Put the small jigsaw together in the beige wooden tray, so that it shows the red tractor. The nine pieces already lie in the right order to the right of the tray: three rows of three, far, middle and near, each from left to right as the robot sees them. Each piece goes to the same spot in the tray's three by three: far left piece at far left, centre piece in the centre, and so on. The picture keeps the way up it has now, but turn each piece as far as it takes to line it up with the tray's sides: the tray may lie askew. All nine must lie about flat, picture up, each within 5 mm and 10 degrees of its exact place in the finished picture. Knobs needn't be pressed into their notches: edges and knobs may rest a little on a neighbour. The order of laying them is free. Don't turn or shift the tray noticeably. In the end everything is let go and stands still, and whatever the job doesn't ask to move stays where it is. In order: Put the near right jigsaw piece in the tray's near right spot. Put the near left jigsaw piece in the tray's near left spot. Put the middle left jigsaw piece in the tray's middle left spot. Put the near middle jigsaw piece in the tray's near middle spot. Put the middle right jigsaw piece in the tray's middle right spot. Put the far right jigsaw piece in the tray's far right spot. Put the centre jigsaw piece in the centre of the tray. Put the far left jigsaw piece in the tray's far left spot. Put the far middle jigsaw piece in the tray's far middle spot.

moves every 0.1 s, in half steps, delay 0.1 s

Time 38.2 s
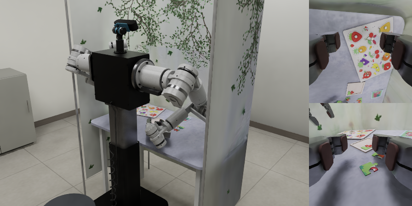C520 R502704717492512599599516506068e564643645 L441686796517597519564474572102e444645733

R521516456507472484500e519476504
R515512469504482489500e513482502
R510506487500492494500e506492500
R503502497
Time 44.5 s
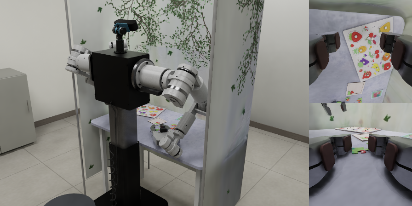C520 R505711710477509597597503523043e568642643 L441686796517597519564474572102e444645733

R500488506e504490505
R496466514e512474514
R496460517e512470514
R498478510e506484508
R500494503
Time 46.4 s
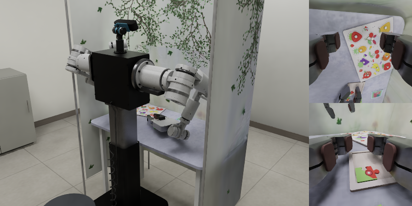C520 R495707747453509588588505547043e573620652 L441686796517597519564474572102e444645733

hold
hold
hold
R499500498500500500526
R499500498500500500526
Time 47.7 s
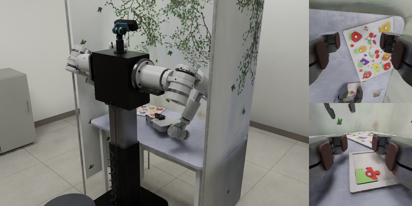C520 R494706748453508588588505547068e574621651 L441686796517597519564474572102e444645733

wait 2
R502500493e500498500
R507500471500504503500e497504500
R514502446500508506500e492516496
R526506423500512506500e489526493
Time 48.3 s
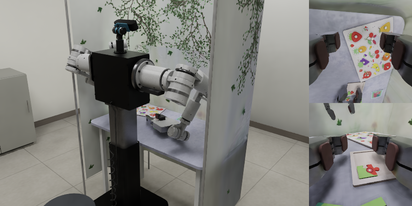C520 R496706743455507589589506545068e574622651 L441686796517597519564474572102e444645733

R540506408500514506500e488532492
R554506397498518504500e484536490
R569504392499520498500e482538489
R572498397497520497500e484536487
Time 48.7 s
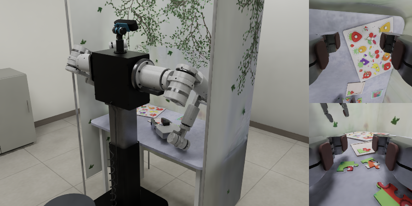C520 R507706724466506594594509533068e571629649 L441686796517597519564474572102e444645733

R577492408498520494500e485532489
R568494419498516491500e487528490
R552492438499510493500e489522491
R531496463497506497500e493512495
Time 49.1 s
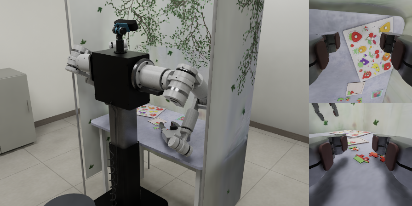C520 R523704705480508598598504520068e568635647 L441686796517597519564474572102e444645733

R511500485e499504498
hold
hold
hold
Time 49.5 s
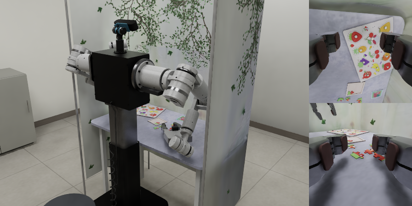C520 R525704702482509598598503518068e568637646 L441686796517597519564474572102e444645733

hold
R485504504e499502498
R448512513495502507500e496508498
R406514522490504513500e495514497
R378502532491504518500e494520492
R376488537493502519500e494522492
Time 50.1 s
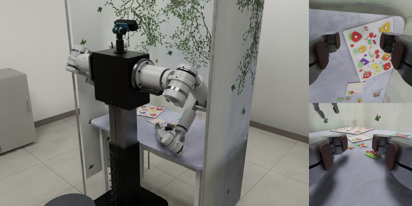C520 R511706705482513598598509517068e567639645 L441686796517597519564474572102e444645733

R395478537494502518500e495518494
R434480527498502513500e498512494
R476488512e500506497
R497498503
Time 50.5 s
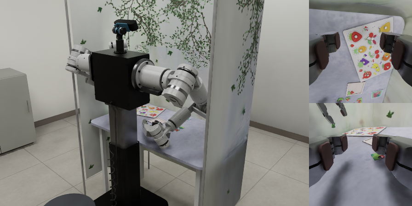C520 R492703712481514597597520516068e566642644 L441686796517597519564474572102e444645733

hold
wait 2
R500512500
R500524500
R500522500
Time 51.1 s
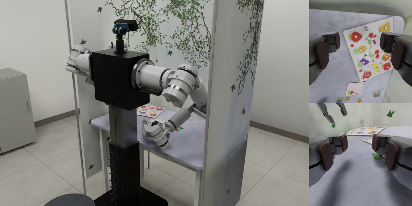C520 R492704712482514597597520515068e566643644 L441686796517597519564474572102e444645733

R500516500
R500512500
R499512498
R500510500
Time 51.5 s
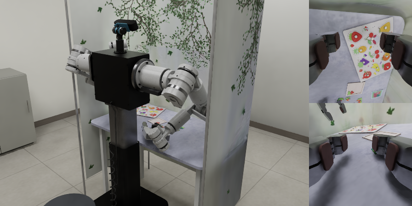C520 R492708712482514597597520515068e565645642 L441686796517597519564474572102e444645733

R495506494
R488502489
R485502489
R487502488
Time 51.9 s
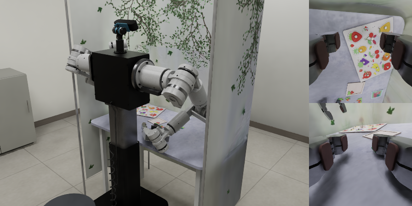C520 R491709711482513598597520515068e564647642 L441686796517597519564474572102e444645733

R491500492
R492500494
R491500492
R491502492
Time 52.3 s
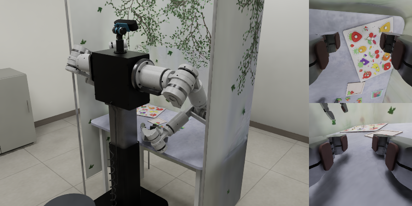C520 R489709709482513598597520515068e563648641 L441686796517597519564474572102e444645733

R495494497
R499484498
R500474500
R500470500
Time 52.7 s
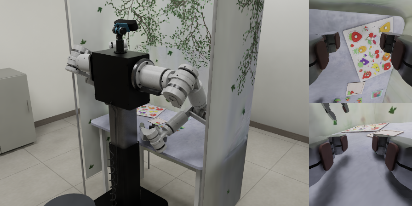C520 R488707708482514597597521515068e562648641 L441686796517597519564474572102e444645733

R498482501
R498496501
hold
hold
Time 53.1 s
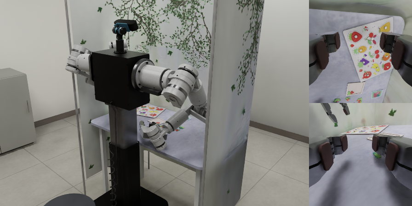C520 R487704708482514597597521515068e562646643 L441686796517597519564474572102e444645733

R525508508505500490500e507494502
R572520520512500474500e514488501
R583518524514502473500e517486501
R542506512507502486500e508494501
R510502502
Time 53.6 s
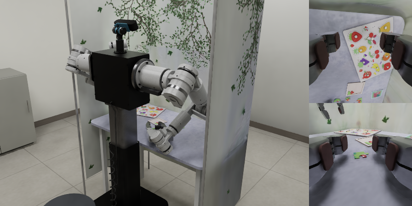C520 R500707712484509598599506515068e565645643 L441686796517597519564474572102e444645733

hold
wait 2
R500510500e503506495
R498528501500498497500e504518483
R500532500e504520481
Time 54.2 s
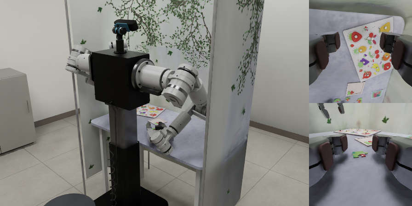C520 R499707712484509598599505515068e565645642 L441686796517597519564474572102e444645733

R502518499e501514489
R502504499
hold
hold
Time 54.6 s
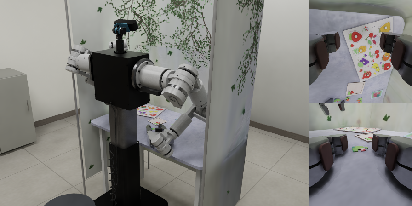C520 R499711712484509598599503516068e566647640 L441686796517597519564474572102e444645733

hold
Re499502498
Re499504498
Re500504497
Re499504498
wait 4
R500502500502500499494
R500500500502500499494
R500500500500500500495
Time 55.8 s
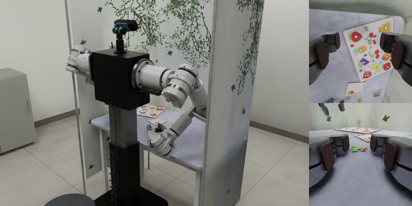C520 R500711712484508598599503516061e566648640 L441686796517597519564474572102e444645733

R500500500500500500493
hold
hold
R500500500500500500493
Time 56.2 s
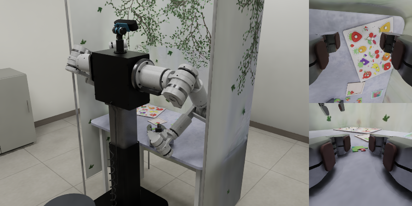C520 R500711712484509598599503516054e565648640 L441686796517597519564474572102e444645733

R500500500500500500493
hold
R500502500500500500495
R500500500500500500495
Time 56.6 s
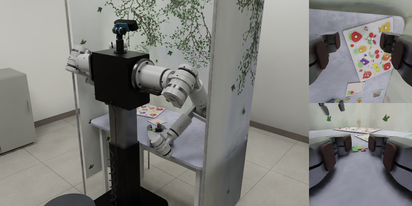C520 R500711712484509598599503516047e565648640 L441686796517597519564474572102e444645733

R500500500499500498505
hold
hold
hold
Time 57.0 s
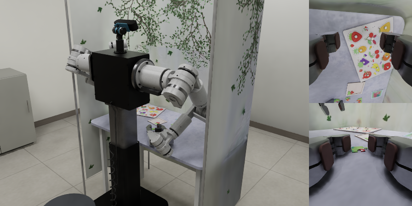C520 R499711712484509598599503516044e565647640 L441686796517597519564474572102e444645733

hold
hold
hold
R500498500
hold
hold
R500498500
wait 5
R500488506e503496503
R499466514e511482509
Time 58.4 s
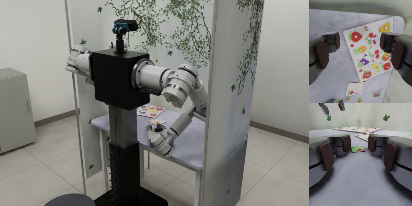C520 R499711712484509598599503516044e566647641 L441686796517597519564474572102e444645733

R499462517e512478511
R501480510e505490506
R500496503
hold
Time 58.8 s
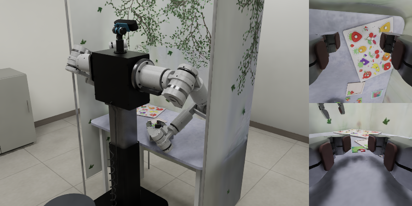C520 R499705714484509598599503516044e568643642 L441686796517597519564474572102e444645733

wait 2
R493498514503496503500e501494504
R479496552507486505500e510470518
R471496595507474505500e519438531
R479498620504468502500e524414540
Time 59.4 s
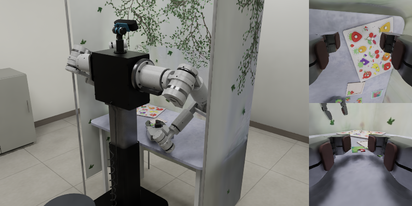C520 R496706721476507597597506524044e569639644 L441686796517597519564474572102e444645733

R497502623500468497500e520410539
R511504606496476495500e515420530
R517500572498488494500e508446519
R510496531e504478507
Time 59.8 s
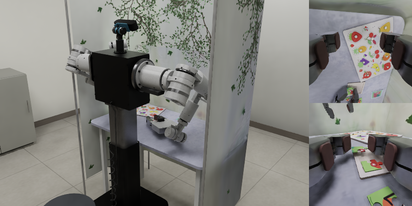C520 R495707744457508590590505542044e573623651 L441686796517597519564474572102e444645733

R502498506
hold
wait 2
R500504500499498498500e503502497
R500514500500498497500e509512489
